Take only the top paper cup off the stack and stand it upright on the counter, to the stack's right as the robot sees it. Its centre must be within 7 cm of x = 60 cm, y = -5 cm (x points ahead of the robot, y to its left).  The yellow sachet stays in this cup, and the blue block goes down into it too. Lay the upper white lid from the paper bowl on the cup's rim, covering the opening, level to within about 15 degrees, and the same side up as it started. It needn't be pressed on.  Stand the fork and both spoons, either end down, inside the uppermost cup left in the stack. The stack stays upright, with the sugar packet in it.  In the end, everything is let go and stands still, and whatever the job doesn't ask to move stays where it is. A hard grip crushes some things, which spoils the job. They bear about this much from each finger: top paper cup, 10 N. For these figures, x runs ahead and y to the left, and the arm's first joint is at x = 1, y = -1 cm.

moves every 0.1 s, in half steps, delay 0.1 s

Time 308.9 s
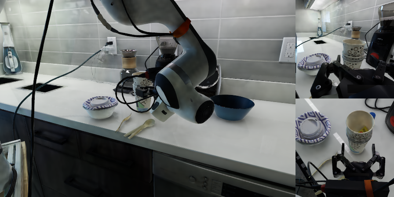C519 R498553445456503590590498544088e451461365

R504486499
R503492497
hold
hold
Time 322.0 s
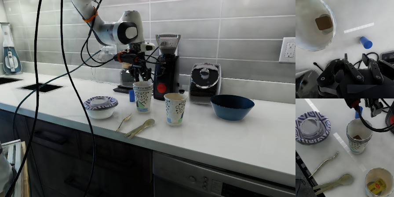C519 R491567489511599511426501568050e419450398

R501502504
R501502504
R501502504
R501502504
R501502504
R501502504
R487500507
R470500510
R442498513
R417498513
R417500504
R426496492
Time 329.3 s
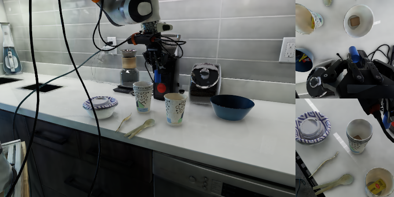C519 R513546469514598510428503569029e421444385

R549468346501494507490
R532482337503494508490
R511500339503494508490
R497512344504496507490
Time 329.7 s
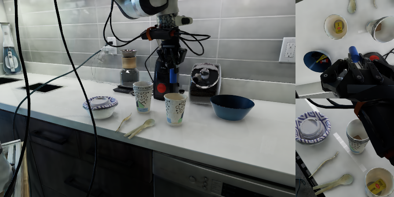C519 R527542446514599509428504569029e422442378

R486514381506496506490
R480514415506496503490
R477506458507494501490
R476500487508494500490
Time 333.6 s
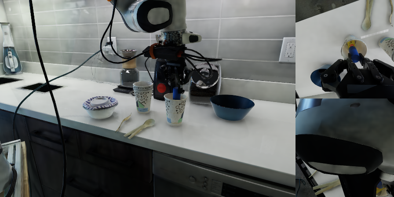C519 R526558426510599510427501569029e423441374

R493558499
R493530499
R492512497
R492500497504498499514
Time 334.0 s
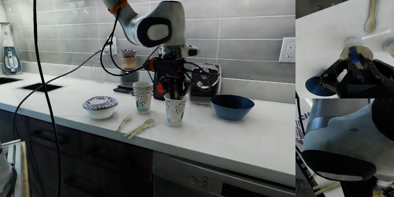C519 R526567426510599510427501569029e427444377

R492498497503498500507
R490498496503498500507
R490498496
R492498494
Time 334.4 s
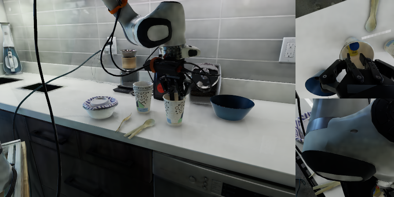C519 R526567426511599510427501568036e427444377

R492498494
R492496494
R493494496
R496494499
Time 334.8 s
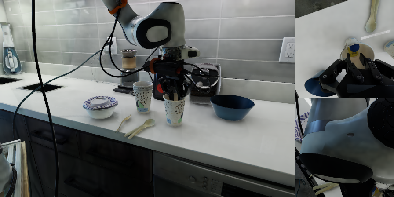C519 R526567426510599511427500568036e427443376

R497496500
hold
hold
hold
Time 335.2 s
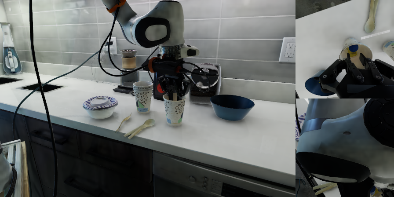C519 R525566426511599511427500568036e426442375

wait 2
R501478501
R501456501
R490416496
R477386489
R435406466501500499500
R398440443503502494500
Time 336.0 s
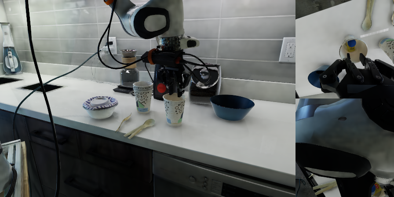C519 R525557427512598514426500568036e422439372

R363508425507502490500
R346560419511502486500
R347592427514502483514
R357602436516502484514
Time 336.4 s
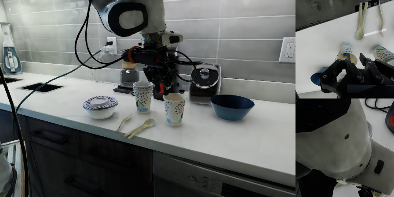C519 R509557418517597519427500568037e410433364

R387584452513502484511
R417564468510500487500
R445542482508498489500
R465532493507498490500
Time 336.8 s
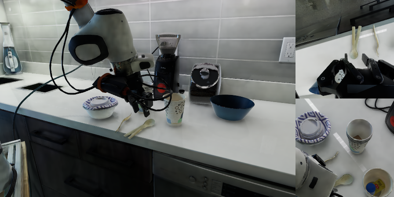C519 R491571409523594525429499570050e405432363

R479526499507496490500
R487530501504496490500
R500520508501496493500
R514512517500498494500
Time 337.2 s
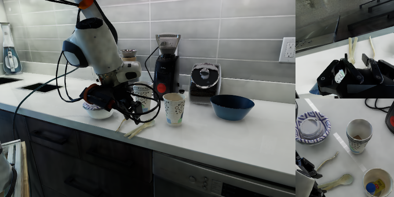C519 R484576406527592529429499570050e405432365

R523502523
R523498523
R523498523
R521498521
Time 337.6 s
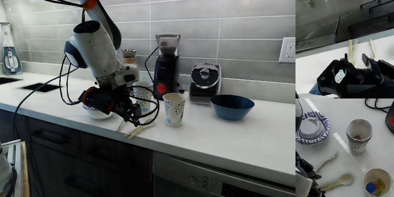C519 R484577406528592529428500570050e406433366

R518498518
R511502511
R507502504
hold
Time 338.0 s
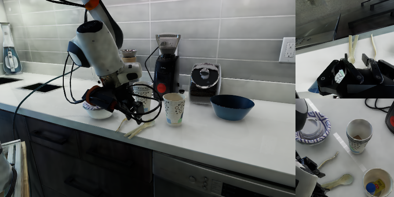C519 R486577408529591529428501569050e407433368

hold
R500498497
hold
R497498500
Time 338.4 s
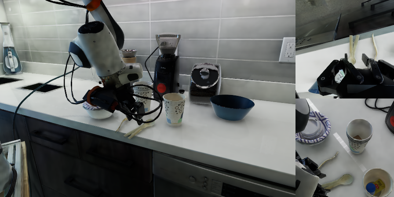C519 R487577408529592528428501570050e408433368

R497498500
R497498500
R497498500
R497498500
R497498500
R497498500
R497498500
R497498500
R497496500
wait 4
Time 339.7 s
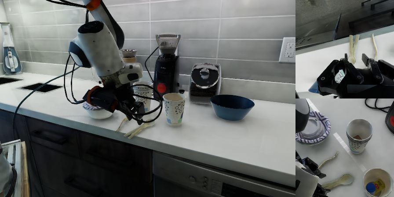C519 R487577408529591529428501570050e408433368

R496500499
hold
hold
hold
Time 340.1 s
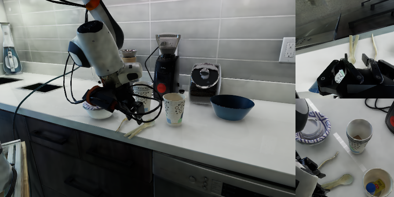C519 R487577408529591529428501570050e407433368

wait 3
R504520507
R507536510
R510544510
R517550514
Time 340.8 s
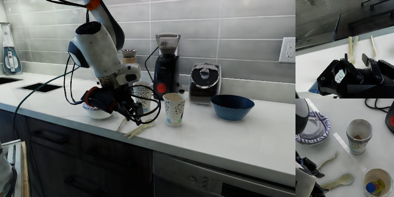C519 R485578408529591529428500570050e408433368

R521552516
R524548516
R524544513
R524540513
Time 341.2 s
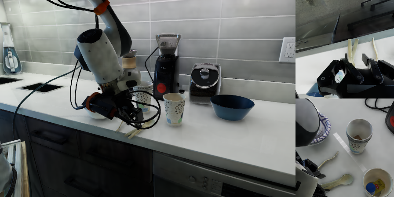C519 R486583409528591529428500570050e412435372

R520534511
R520534511
R517534511
R517532508
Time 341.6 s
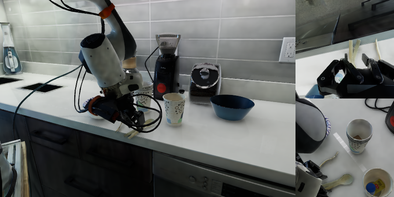C519 R487586409528591529428500569050e415437375

R516528507500500500460
R516522507500500500460
R513518507500500500460
R513516507500500500463
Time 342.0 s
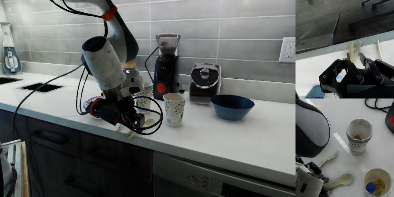C519 R487587410528591529428500569033e416438376

R513516507500500500472
R511516506500500500482
R506516503499500501490
R501516499499500501490
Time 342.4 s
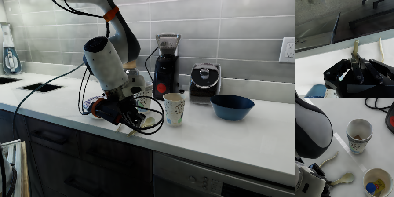C519 R489587411529591530428500569010e417439377

R497516497499500501490
R497516497
R497516497
R496516496
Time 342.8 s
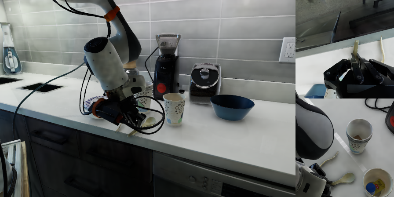C519 R489587411529591530428501569010e417439377

R496516496
R496516496
R496516496
R496516496
R496516496
R496516496
R496516496
R496516496
R496516496
R496496496499502504490
R496478496497504506490
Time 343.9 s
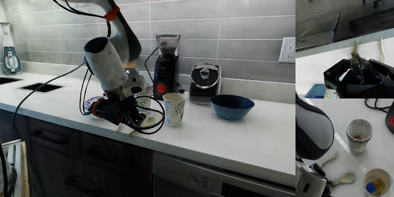C519 R489587411529591530428501569010e417439377

R494464497500512511490
R490452496503518517490
R484442493503524520490
R480434492506528520490
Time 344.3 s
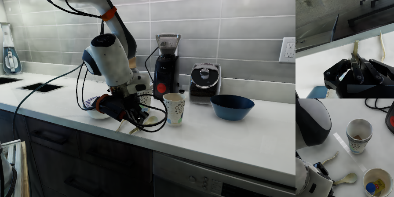C519 R491585412525593528431497572010e416438376

R475428494507532524490
R470426496510534527490
R469416500513542535490
R467408507513550541490
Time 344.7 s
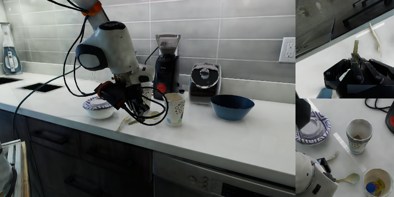C519 R491578413518595527443488581010e410434369

R466398523514564551490
R467390535516574561490
R477392554516582566490
R489400565514584571490
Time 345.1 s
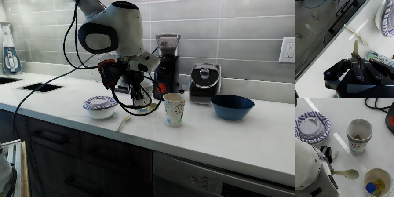C519 R487563419499594533482467593010e404431360

R504410569513586572490
R517416574511586574490
R530418575513588575490
R540420574511588576490
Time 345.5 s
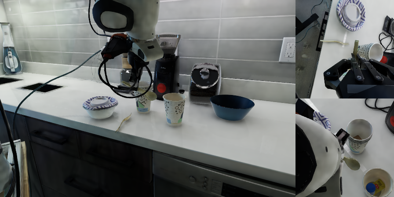C519 R487550429485589544528461588010e403431359

R542422576513586578490
R541422578513586578490
R533426575511582576490
R524430572511578574490
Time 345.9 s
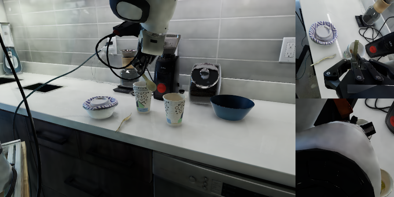C519 R492538441477576561574473562010e408432362

R516444555509562562490
R508456540506548548490
R501474521501530533490
R497486508499518521490
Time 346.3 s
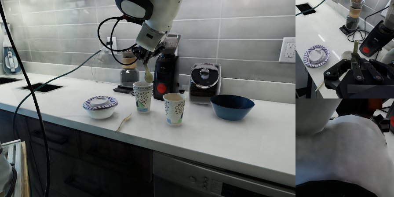C519 R496529450478565573594494534010e410433363

R494494503499510516490
R493496501497506511490
R493496501499504510490
R493496501499504510490
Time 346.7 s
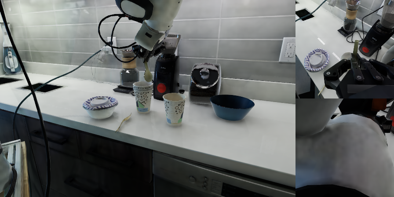C519 R496529450478564573595496531010e410433363

R494496500499502507490
hold
hold
hold
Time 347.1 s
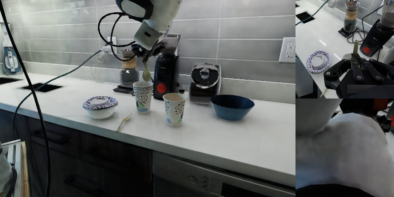C519 R495528450477564574595500530010e410433363

hold
hold
hold
R494506517
R489510537
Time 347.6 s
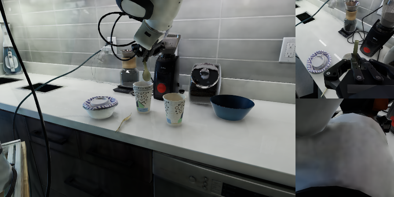C519 R495528451477564574595500530010e410433363

R483516562500500500490
R482522583
R489544579501504499490
R496564569503504497490
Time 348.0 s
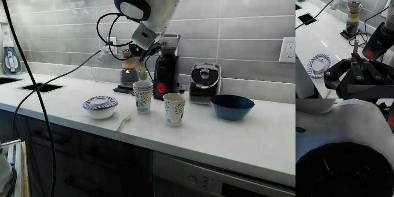C519 R491529458474563573595502532010e411434365

R506584542503506497490
R514598520504504496490
R518598507503504494490
R518596501503504494490
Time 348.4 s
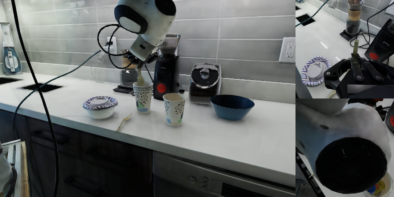C519 R489539464473561574595503532010e415436370

R517578500501504493490
R516560499501504493490
R517536500500504492490
R516520501500504492490
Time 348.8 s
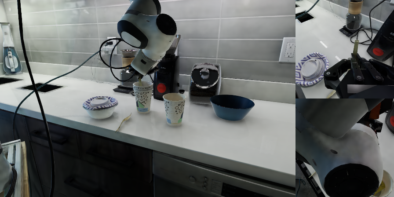C519 R489550464473561575595504532010e420439373

R516510501500504492520
R516508501500504492520
R513508501500504492520
R510508501500502494510
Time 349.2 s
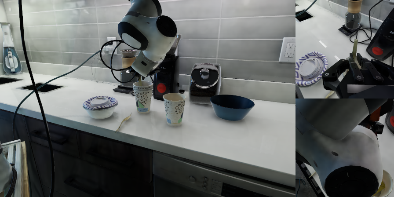C519 R491551464474561575595502531024e421439374

R503508500
R499508501
R499506501
R497502500
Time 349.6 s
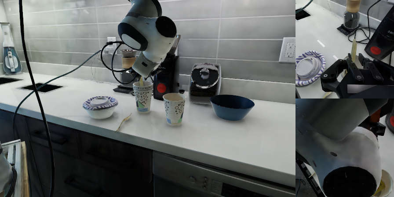C519 R492551464476561575595500530030e421439374

R497500500
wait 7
R503486483
R507474467
R510456434500502500500
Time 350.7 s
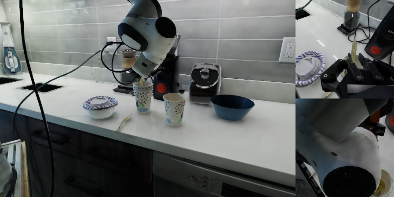C519 R492552464476562575595500530030e421439374

R508440404499502501500
R479464368494512503500
R450490346492522506500
R418538347486534506508
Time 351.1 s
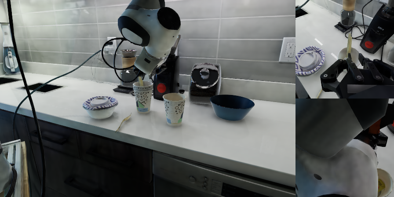C519 R497547452482563575597499525030e417437369

R400574357482540504508
R390596376482546501507
R387606387480548500500
R394602400482546499500
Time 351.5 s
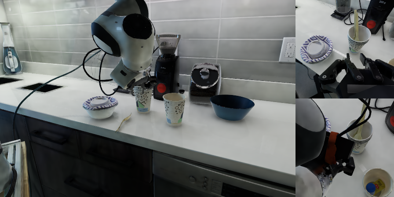C519 R486559431497569572600502503038e408432361

R402596408482542499500
R425568431486532497500
R446546452489522497500
R470518476494512497500
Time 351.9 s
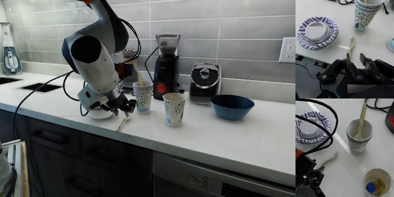C519 R473576417511576564598502480038e404431360

R489498492499506496500
R499490501
R501486504
R500486506
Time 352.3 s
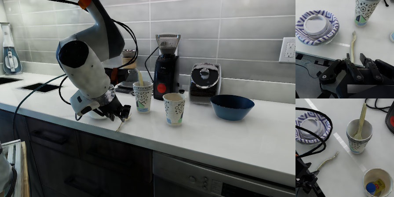C519 R470578415514577562597502476038e404431360

R500486506
R500488506
R499490501
R499494499
